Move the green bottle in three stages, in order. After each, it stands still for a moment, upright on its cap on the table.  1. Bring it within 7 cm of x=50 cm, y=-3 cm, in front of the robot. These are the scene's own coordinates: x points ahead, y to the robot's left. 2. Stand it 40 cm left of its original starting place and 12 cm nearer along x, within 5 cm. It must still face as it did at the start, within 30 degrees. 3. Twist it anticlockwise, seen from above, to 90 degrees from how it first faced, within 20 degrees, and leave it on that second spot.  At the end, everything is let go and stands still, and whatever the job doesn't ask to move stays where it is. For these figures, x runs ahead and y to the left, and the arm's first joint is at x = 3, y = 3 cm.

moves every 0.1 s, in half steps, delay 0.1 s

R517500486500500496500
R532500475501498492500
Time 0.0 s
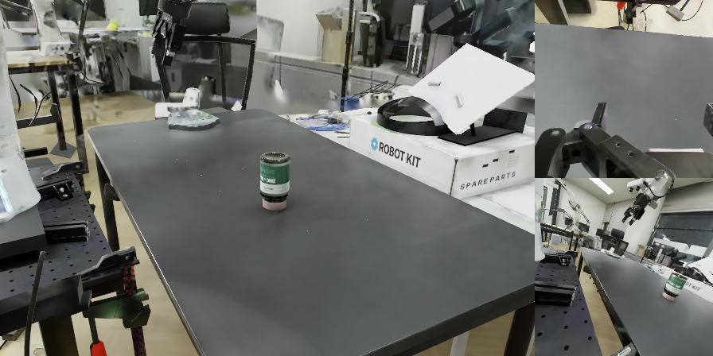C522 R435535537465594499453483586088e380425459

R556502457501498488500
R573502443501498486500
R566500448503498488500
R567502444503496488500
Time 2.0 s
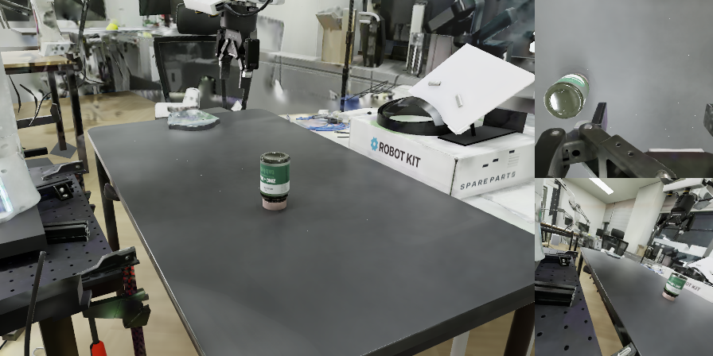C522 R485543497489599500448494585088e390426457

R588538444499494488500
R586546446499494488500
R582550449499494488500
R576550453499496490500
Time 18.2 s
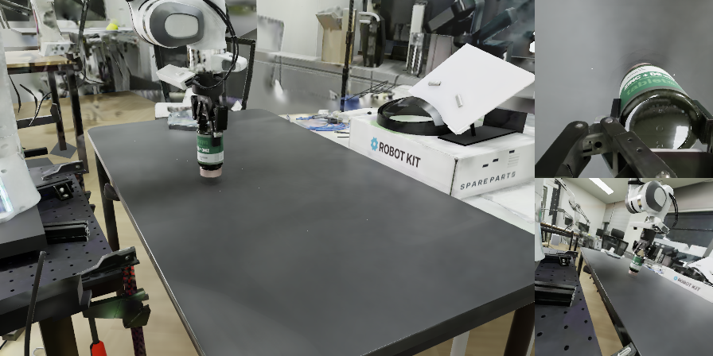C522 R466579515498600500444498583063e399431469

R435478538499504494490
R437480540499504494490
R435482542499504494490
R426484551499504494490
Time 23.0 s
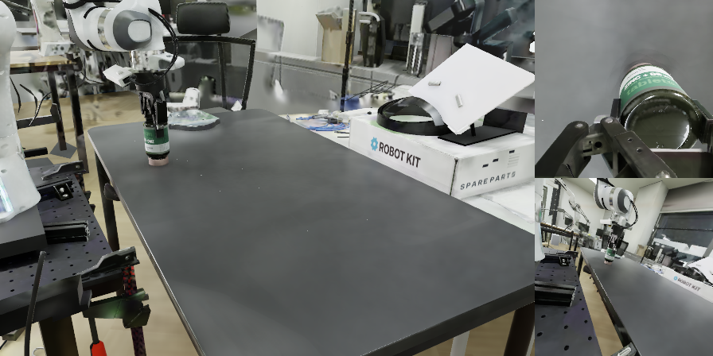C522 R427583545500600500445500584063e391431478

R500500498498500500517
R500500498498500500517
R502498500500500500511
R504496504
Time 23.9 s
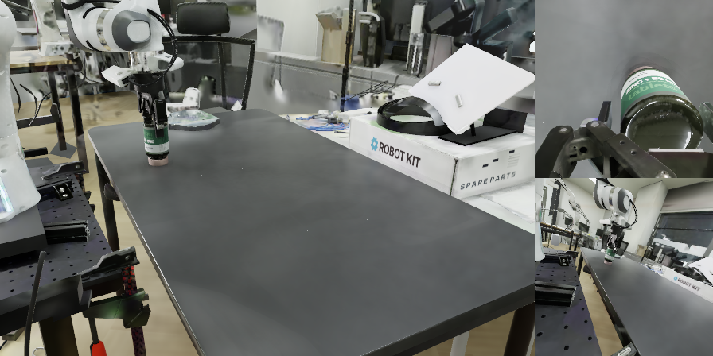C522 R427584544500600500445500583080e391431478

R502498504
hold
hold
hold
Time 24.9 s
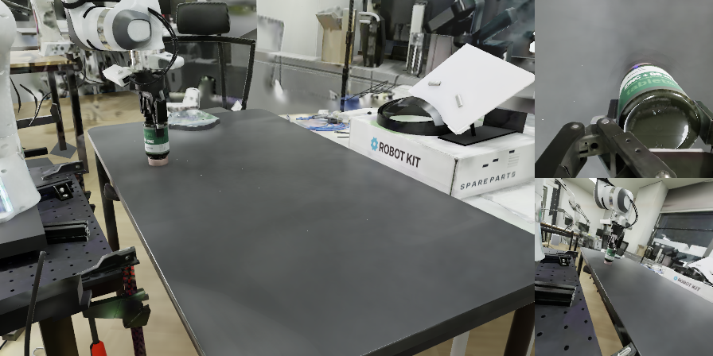C522 R427583545500600500445500583066e391431477

R500502498498500500460
R500502498500500500460
R500502498500502500460
hold
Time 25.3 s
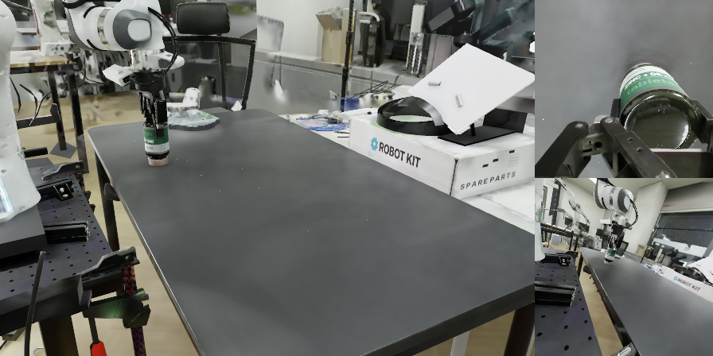C522 R427583544500600500445500583063e391431477

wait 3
R498490498500490500490
R498478498500480500490
R498478498500440500490
R500478500500404500490
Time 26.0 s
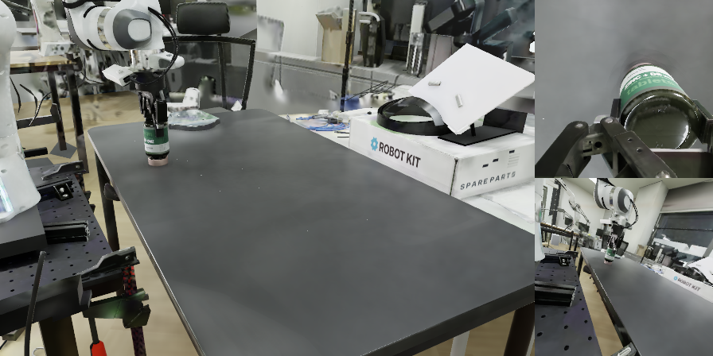C522 R427583544500600500441500581063e391431477

R500480502502378500490
R502482502502368500490
R504484502502362502490
R502486502502360502490
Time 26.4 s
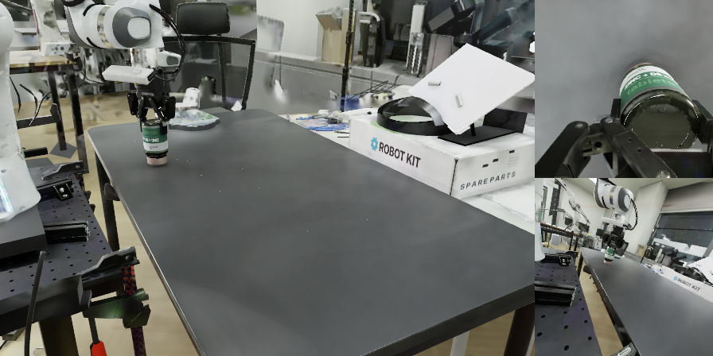C522 R427582544500600499407500537063e391430476

R504484504502360502490
R503484508504360502490
R503490510504394500490
R503496510504430500490
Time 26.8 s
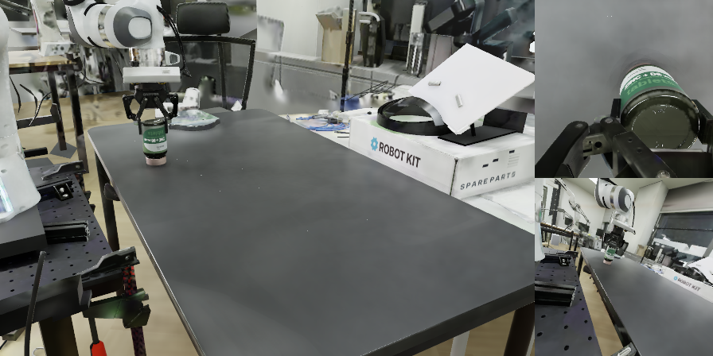C522 R427582543500600498404499471063e391430476

R503504508504456500490
R503510508504468500490
R505510508504476500490
R505508510504484500490
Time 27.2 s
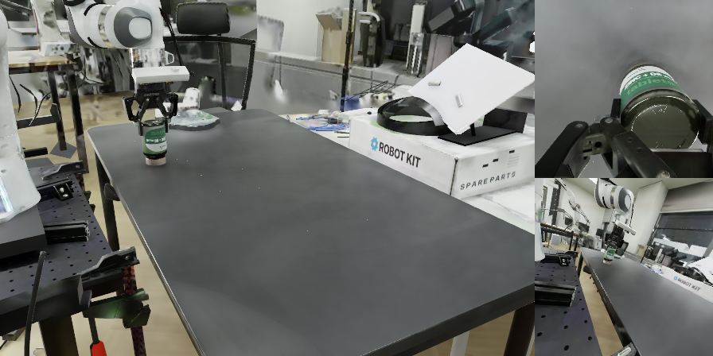C522 R427583543500600498413499450063e392430476

R505504512504490500490
R505504512506492499490
R505504512506492501490
R505504514506492501490
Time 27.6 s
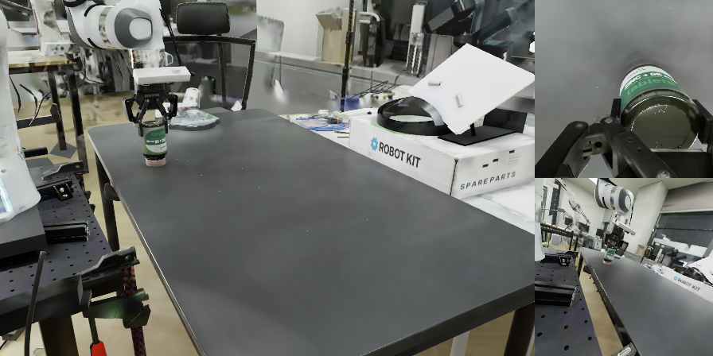C522 R427583543500600498415499447063e392431476

R503504512506496501490
R501504512
R499502510
R499502508
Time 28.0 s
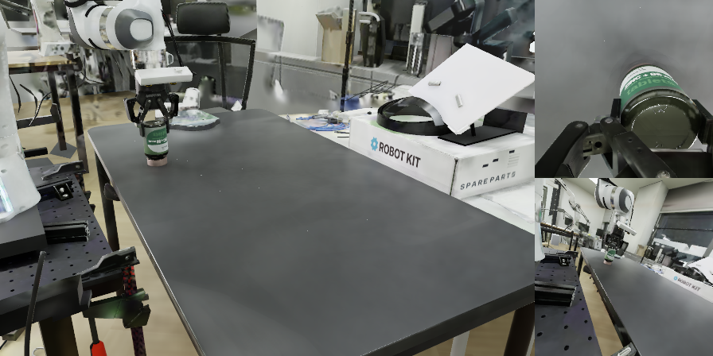C522 R427583544500600499416500445063e393431476

R499502506
R498502504
R498502502
hold
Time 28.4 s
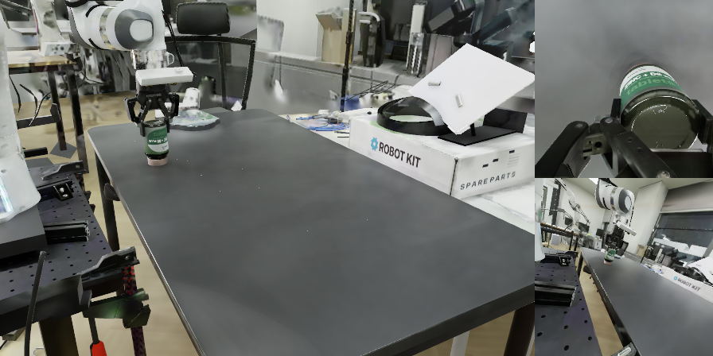C522 R428583544500600500416500445063e393431476

hold
hold
R498502500498500500525
R498502500498500500525
R498502498498500500525
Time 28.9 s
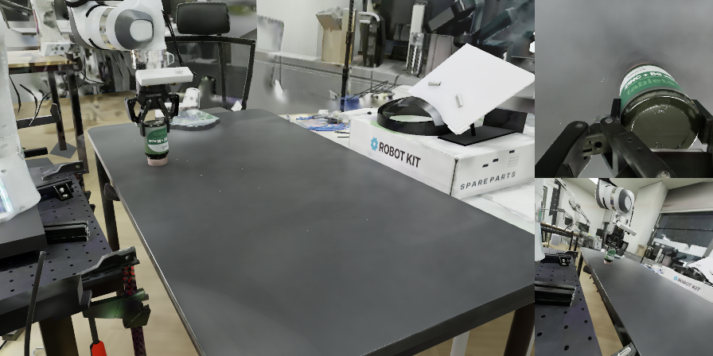C522 R427583544499600500416500445066e393431476

R500500498498500498518
R502496498500500498510
R502492498
R502492498
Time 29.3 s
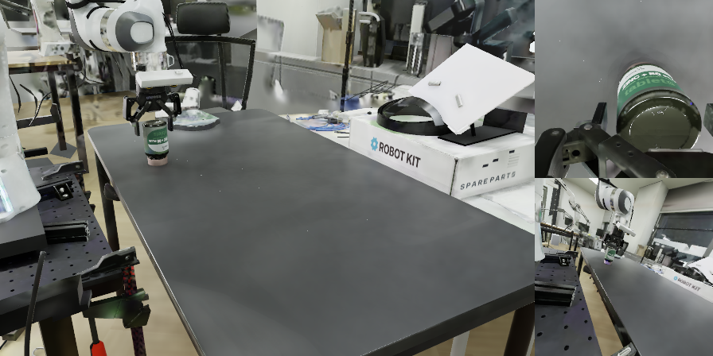C522 R427584545499600500416499445088e394431477

R502494498
R502494498
R502494496
R502494496
R502494496
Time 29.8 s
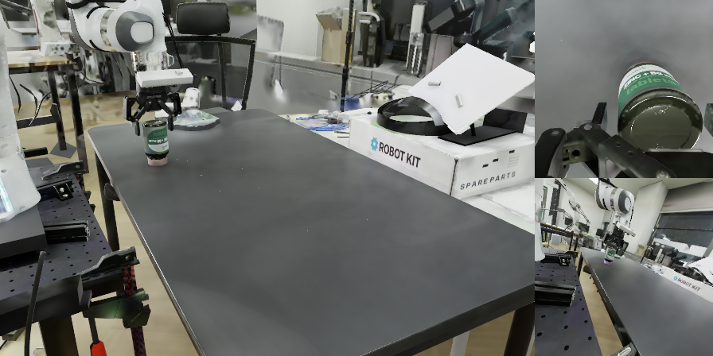C522 R427584545499600500417499445088e394431477

R500496496
R498482496
R495468494
R495442492
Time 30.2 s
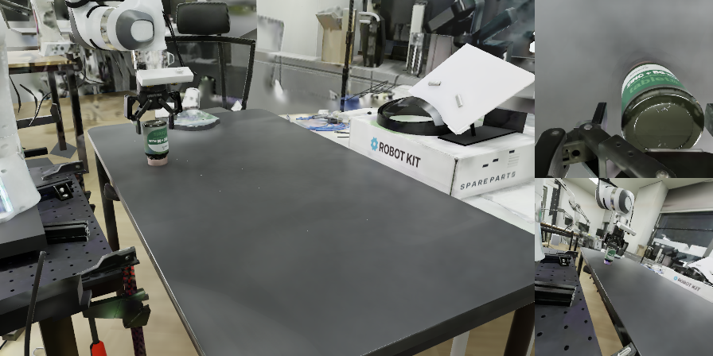C522 R428583545500600501417501445088e393431476

R493418491
R489400491
R487392491
R487404491498496504500
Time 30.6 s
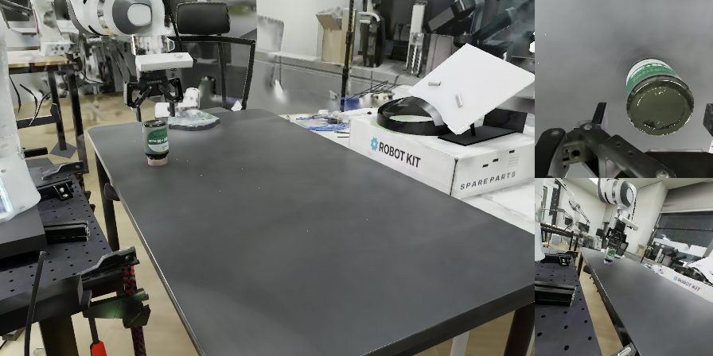C522 R429573546501600501415502447088e386428471

R487422491498494504500
R487452493499494506500
R486478495499494506500
R486494497499494506500
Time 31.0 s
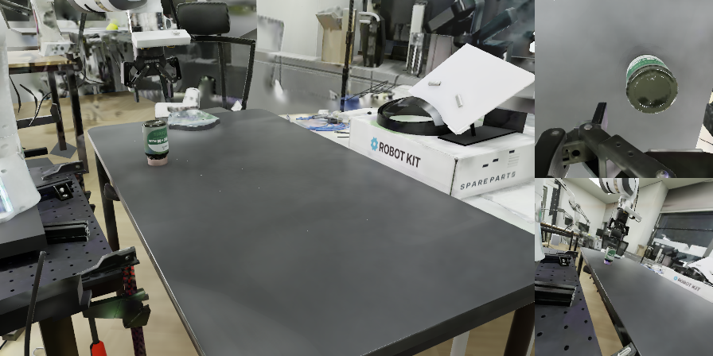C522 R429561545503600501415503447088e378425463

R486502497499494508500
R486504497499496508500
R488504497499496508500
R490504499499496506500
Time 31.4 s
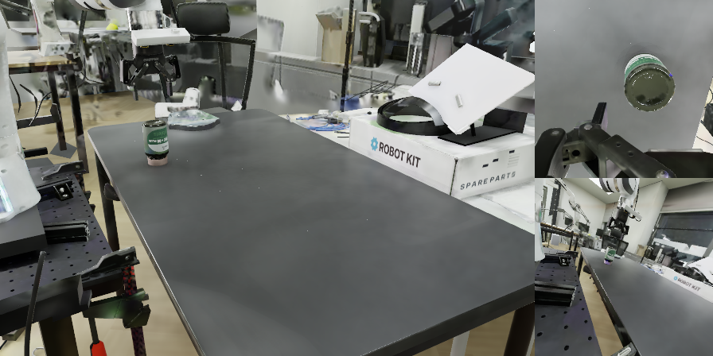C522 R428561544502600501416502446088e377425463

R494502501
hold
hold
R506500501
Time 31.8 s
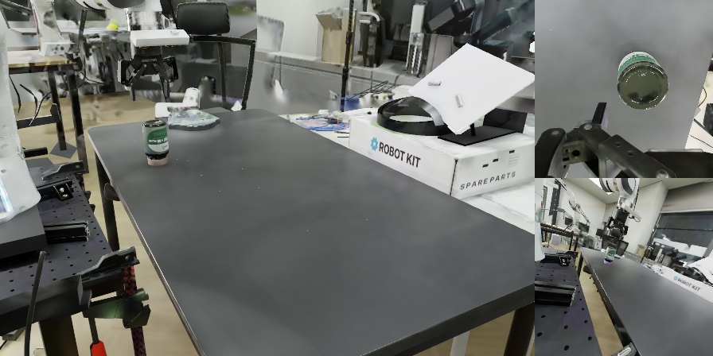C522 R426561544500600500417500445088e377425463

R506500501
R506500501
hold
hold
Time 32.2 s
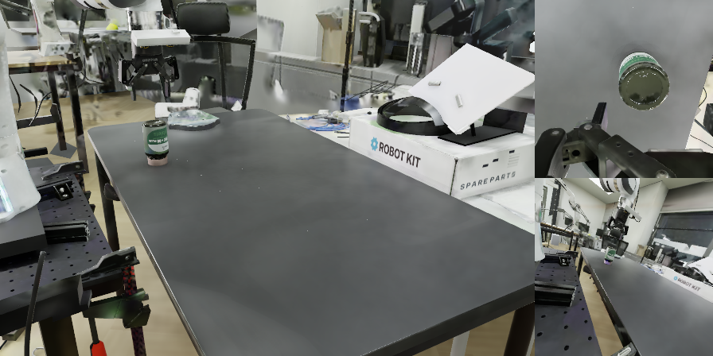C522 R427561544500600500416500445088e377425463

hold
hold
hold
hold
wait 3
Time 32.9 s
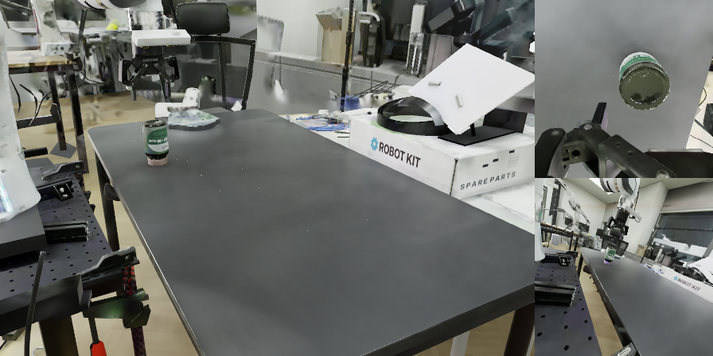C522 R427561544499600500416500445088e377425463

hold
hold
hold
hold
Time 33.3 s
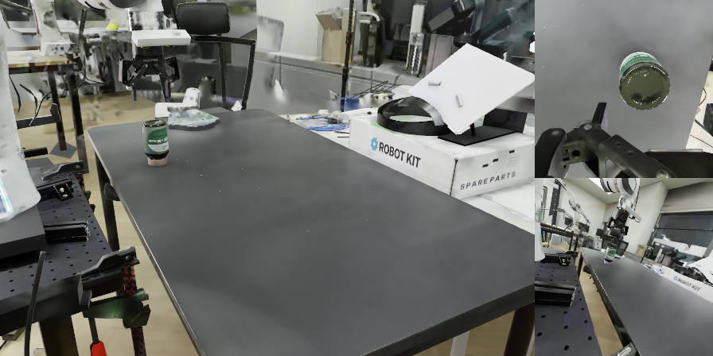C522 R427561544499600500416499445088e377425463

hold
hold
hold
hold
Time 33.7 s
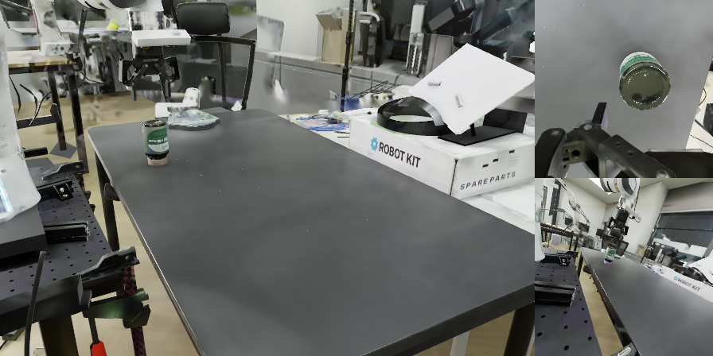C522 R427561544499600500416499445088e377425463

done
